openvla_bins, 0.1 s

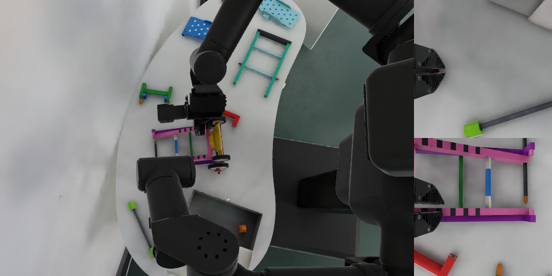R -29 -36 923, -10 26 96, -9 -96 25, 12. L -168 165 933, -14 25 96, -98 6 -16, 7. Camera 963, 0 -24 -97

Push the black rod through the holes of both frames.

128 128 128 128 128 128 0 128 128 128 128 128 128 0
